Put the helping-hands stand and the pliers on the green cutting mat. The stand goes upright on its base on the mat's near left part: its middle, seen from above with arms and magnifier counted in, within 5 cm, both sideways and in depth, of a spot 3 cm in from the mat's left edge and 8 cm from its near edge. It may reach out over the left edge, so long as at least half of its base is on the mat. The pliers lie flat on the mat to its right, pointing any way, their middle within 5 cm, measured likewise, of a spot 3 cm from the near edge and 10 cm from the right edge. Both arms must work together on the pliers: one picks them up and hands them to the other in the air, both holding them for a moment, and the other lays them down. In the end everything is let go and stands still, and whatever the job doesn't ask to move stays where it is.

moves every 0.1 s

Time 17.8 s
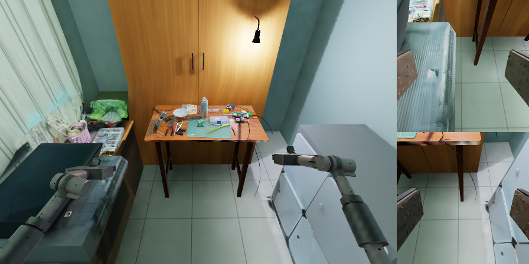C538 R601665413501566575600501498078e605628265 L389672403501565576600500499078e384629254 E500537

R495499495499497500500 L506499496499501500500 B500500502
R489499489498495499500 L512500491
R479496478497489498500 L526500481497503501500
R470494468496484497500 L538499472496505501500
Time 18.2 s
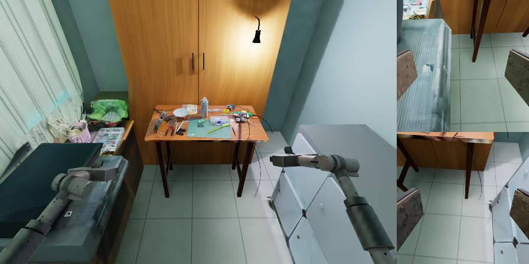C538 R594663407493568573599499510078e607628262 L396671398502567574600501496078e387630251 E500537

R464493460495481496500 L546498466495506500500
R459492456494479496500 L550498462494506501500
R458492454493478496500 L553497461494506501500
R458491454494478496500 L553497461494506501500e509498482
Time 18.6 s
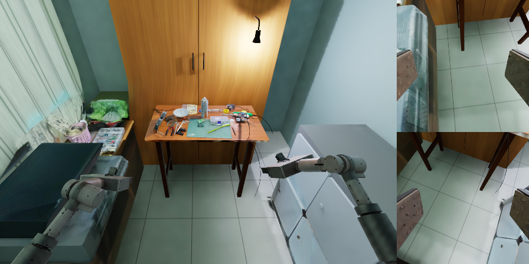C538 R577658389477575562591495541078e613628257 L417669382508573568599501487078e394629243 E500537

R458491454494478496500 L552497461494506501500e503497485
R458491454494477496500 L551497461494507501500
R458490455494477496500 L552497462494507501500
R458490455494478496500 L553497462494506501500e504498494
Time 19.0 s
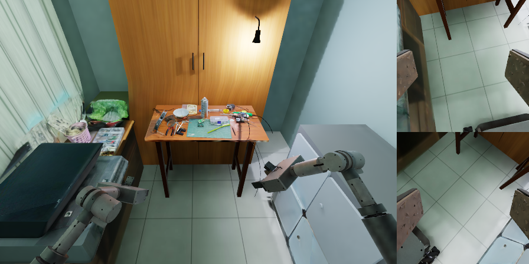C538 R559654369464582544572495569078e617627258 L439667365513579560597501477078e398629237 E500537

R458490455494478496500 L553496462494506500500e497499499
R458490455494478496500 L550496462495507501500
R463491462495481497500 L545496467496505501500
R469492469496484498500 L539497472496504501500e499501509
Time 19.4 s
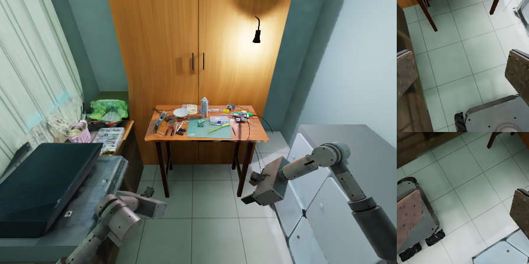C538 R544651353458587527551498586078e616627263 L457665352516583553595501469078e401628236 E500537

R480495479497489498500 L525499482497503500500e487502516
R488497488498494499500 L513500491
R494499495 L505500497
R497501498 L502501499e496501505
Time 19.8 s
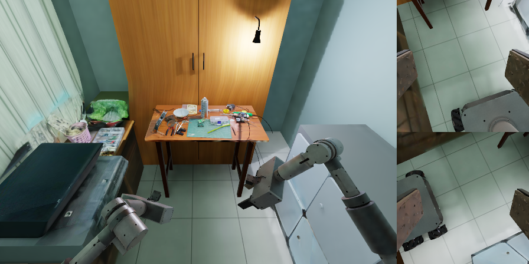C538 R539649348458588520542500591078e615626267 L464664346517585550594500467078e398628240 E500537

R499501499 Le495501505
hold
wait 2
B505500500
B510500500
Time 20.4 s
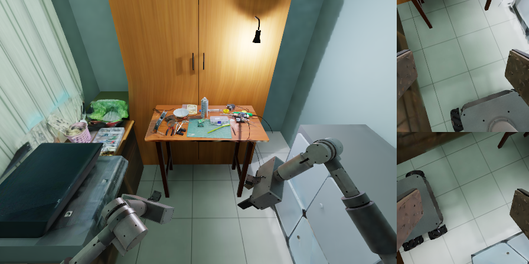C538 R539649348457588520542500591078e615627267 L464664346517585550594500467078e397629241 E500537

B515500500
B518500500
B519500500
B519500500
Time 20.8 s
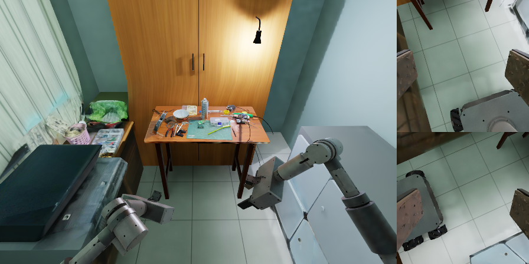C538 R539649348457588520542500591078e615627267 L464664346518585550594500467078e397629241 E500537

B519500500
B519500500
B519500500
B519500500
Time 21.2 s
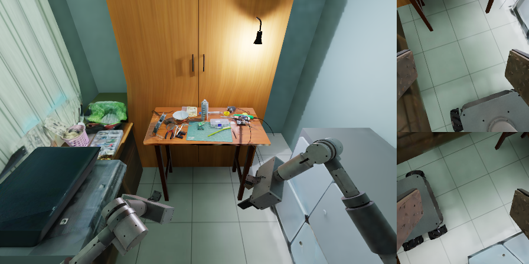C538 R539649348457588520542500591078e615627267 L464664346518585550594500467078e397629241 E500537

B519500500
B519500500
B519500500
B519500500
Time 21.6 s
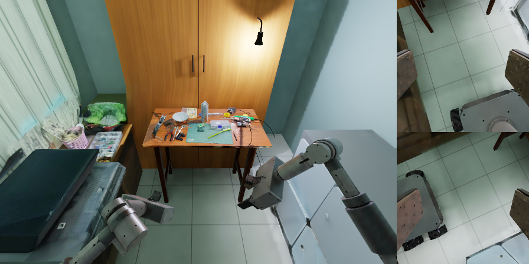C538 R539649348457588520542500591078e615627267 L464664346518585550594500467078e397629241 E500537

B519500500
B519500500
B519500500
B519500500
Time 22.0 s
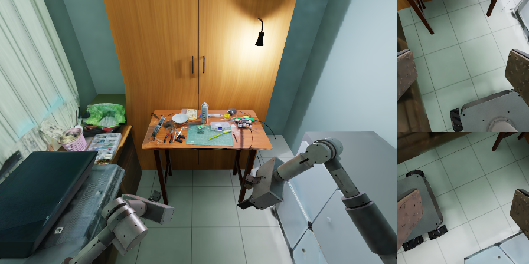C538 R539649348457588520542500591078e615627267 L464664346518585550594500467078e397629241 E500537

B519500500
B518500500
B518500500
B518500500
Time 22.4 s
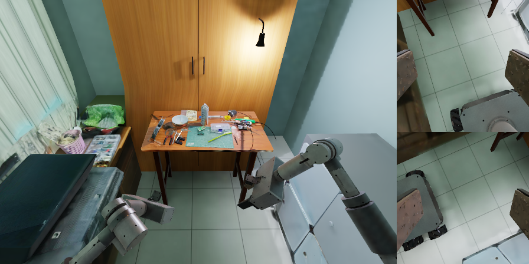C538 R539649348457588520542500591078e615627267 L464664346518585550594500467078e397629241 E500537

B519500500
B519500500
B519500500
B519500500
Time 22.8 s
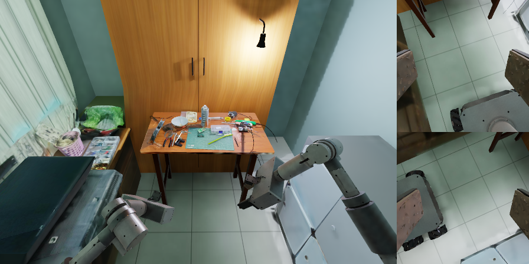C538 R539649348457588520542500591078e615627267 L464664346518585550594500467078e397629241 E500537

B519500500
B519500500
B519500500
B519500500
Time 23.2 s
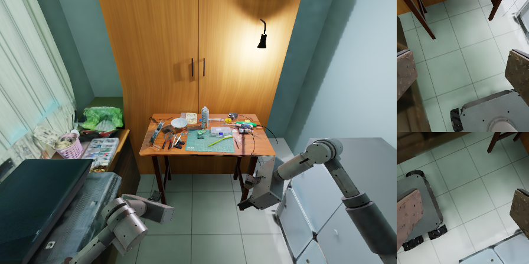C538 R539649348457588520542500591078e615627267 L464664346518585550594500467078e397629241 E500537

B519500500
B519500500
B519500500
B519500500
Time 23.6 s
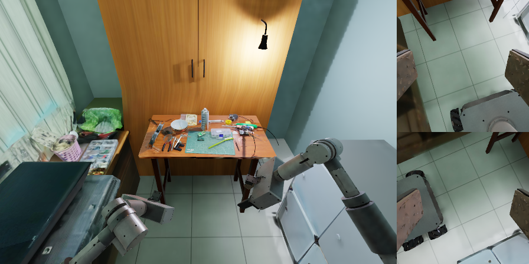C538 R539649348457588520542500591078e615627267 L464664346518585550594500467078e397629241 E500537

B519500500
B519500500
B519500500
B519500500
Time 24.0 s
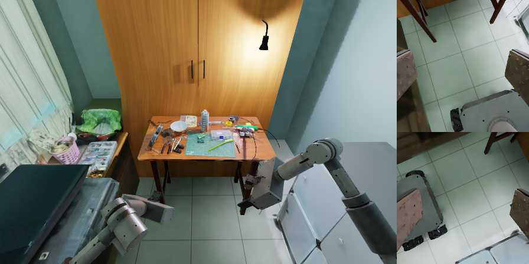C538 R539649348457588520542500591078e615627267 L464664346518585550594500467078e397629241 E500537

B518500500
B518500500
B518500500
B519500500
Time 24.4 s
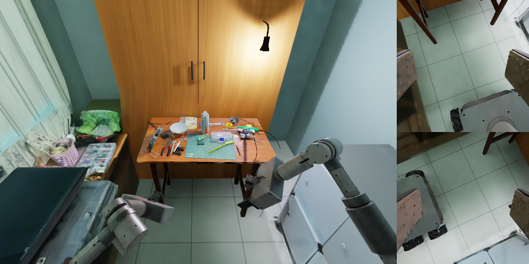C538 R539649348457588520542500591078e615627267 L464664346518585550594500467078e397629241 E500537

B519500500
B519500500
B519500500
B519500500
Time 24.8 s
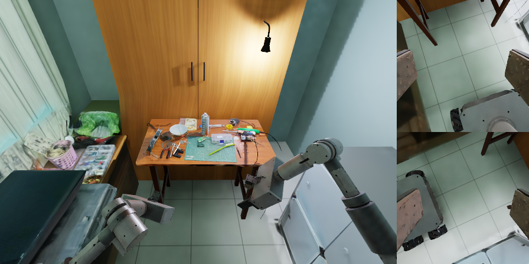C538 R539649348457588520542500591078e615627267 L464664346518585550594500467078e397629241 E500537

B519500500
B519500500
B519500500
B519500500
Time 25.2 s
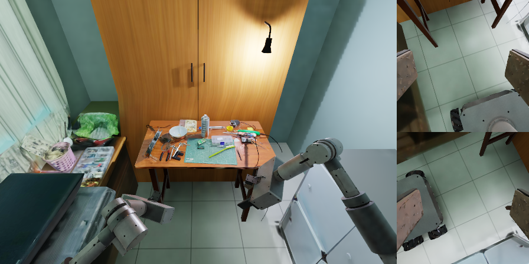C538 R539649348457588520542500591078e615627267 L464664346518585550594500467078e397629241 E500537

B519500500
B519500500
B519500500
B519500500
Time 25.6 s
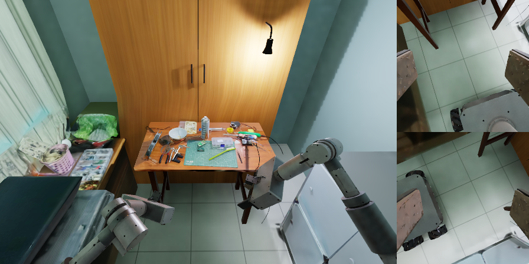C538 R539649348457588520542500591078e615627267 L464664346518585550594500467078e397629241 E500537

B519500500
B519500500
B519500500
B518500500
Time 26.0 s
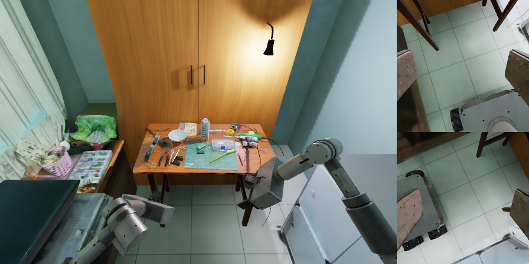C538 R539649348457588520542500591078e615627267 L464664346518585550594500467078e397629241 E500537

B518500500
B518500500
B519500500
B519500500
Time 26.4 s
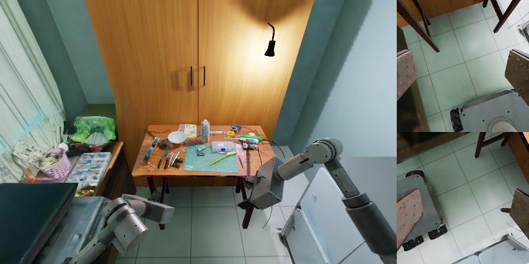C538 R539649348457588520542500591078e615627267 L464664346518585550594500467078e397629241 E500537

B519500500
B519500500
B519500500
B519500500
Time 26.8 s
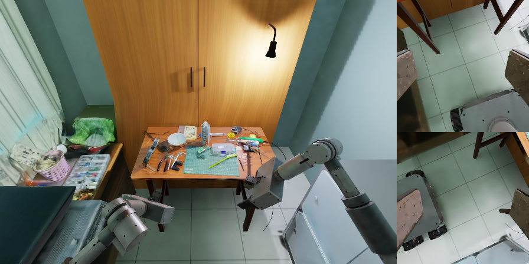C538 R539649348457588520542500591078e615627267 L464664346518585550594500467078e397629241 E500537

B519500500
B519500500
B519500500
B519500500
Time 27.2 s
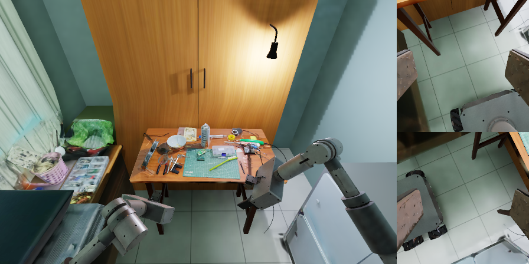C538 R539649348457588520542500591078e615627267 L464664346518585550594500467078e397629241 E500537

B519500500
B519500500
B519500500
B519500500
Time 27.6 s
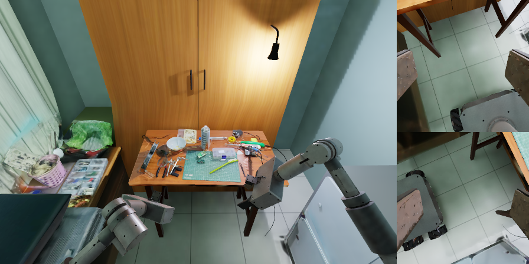C538 R539649348457588520542500591078e615627267 L464664346518585550594500467078e397629241 E500537

B519500500
B519500500
B518500500
B518500500
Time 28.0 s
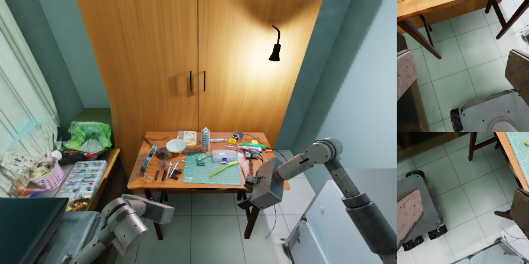C538 R539649348457588520542500591078e615627267 L464664346518585550594500467078e397629241 E500537

B518500500
B519500500
B519500500
B519500500
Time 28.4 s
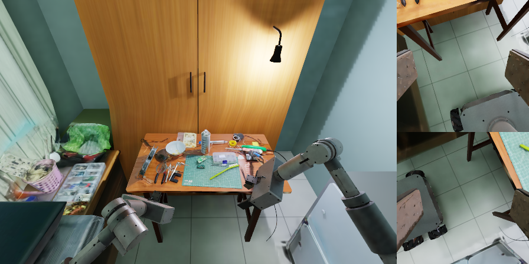C538 R539649348457588520542500591078e615627267 L464664346518585550594500467078e397629241 E500537

B519500500
B519500500
B519500500
B519500500
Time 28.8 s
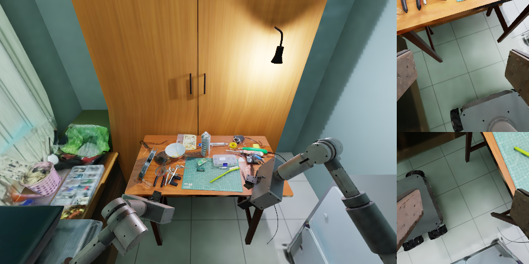C538 R539649348457588520542500591078e615627267 L464664346518585550594500467078e397629241 E500537

B519500500
B519500500
B519500500
B519500500
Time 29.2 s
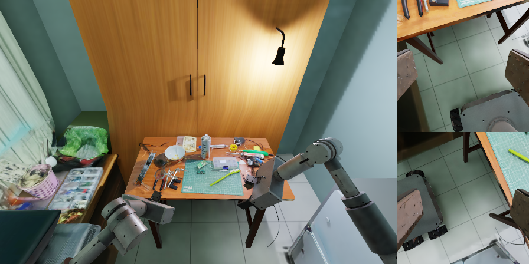C538 R539649348457588520542500591078e615627267 L464664346518585550594500467078e397629241 E500537

B519500500
B519500500
B519500500
B519500500
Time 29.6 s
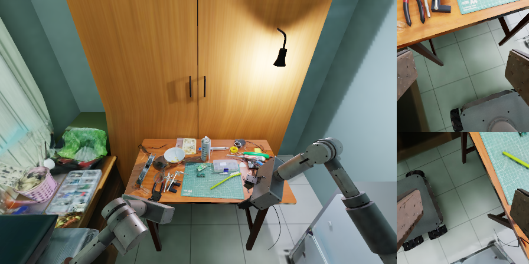C538 R539649348457588520542500591078e615627267 L464664346518585550594500467078e397629241 E500537

B518500500
B518500500
B518500500
B519500500
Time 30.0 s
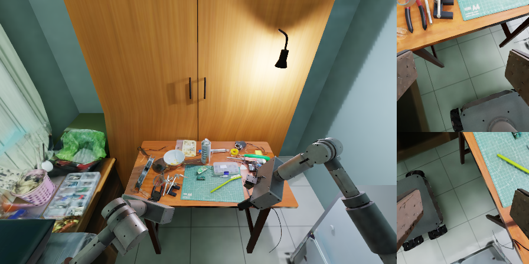C538 R539649348457588520542500591078e615627267 L464664346518585550594500467078e397629241 E500537

B519500500
B519500500
B519500500
B519500500
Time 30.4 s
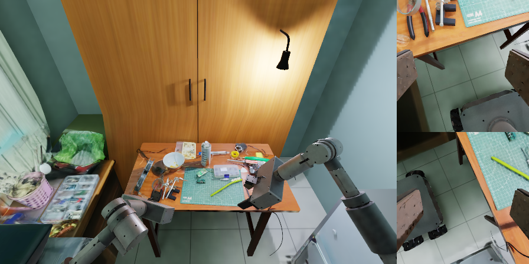C538 R539649348457588520542500591078e615627267 L464664346518585550594500467078e397629241 E500537

B519500500
B519500500
B519500500
B519500500
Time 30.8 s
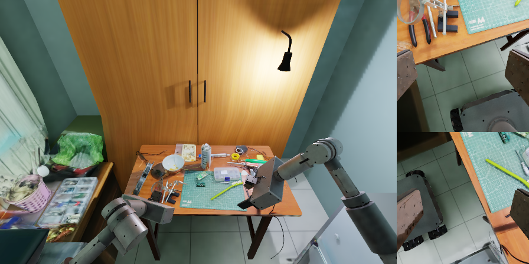C538 R539649348457588520542500591078e615627267 L464664346518585550594500467078e397629241 E500537

B519500500
B519500500
B519500500
B519500500
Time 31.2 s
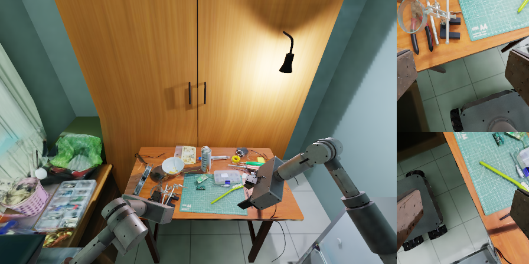C538 R539649348457588520542500591078e615627267 L464664346518585550594500467078e397629241 E500537

B519500500
B519500500
B519500500
B518500500
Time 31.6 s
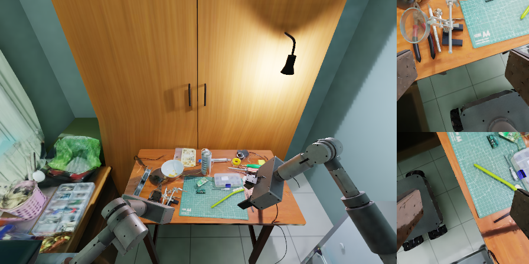C538 R539649348457588520542500591078e615627267 L464664346518585550594500467078e397629241 E500537

B518500500
B518500500
B519500500
B519500500
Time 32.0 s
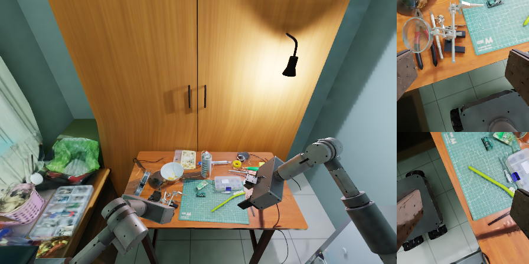C538 R539649348457588520542500591078e615627267 L464664346518585550594500467078e397629241 E500537

B519500500
B519500500
B514500500
B509500500
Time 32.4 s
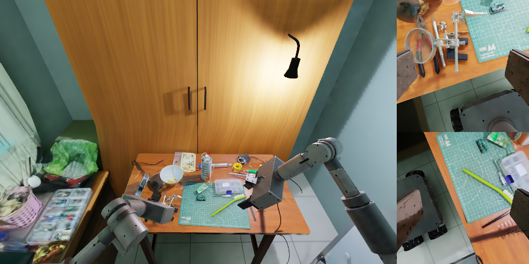C538 R539649348457588520542500591078e615627267 L464664346518585550594500467078e397629241 E500537

hold
hold
hold
hold
L499510501498500501490
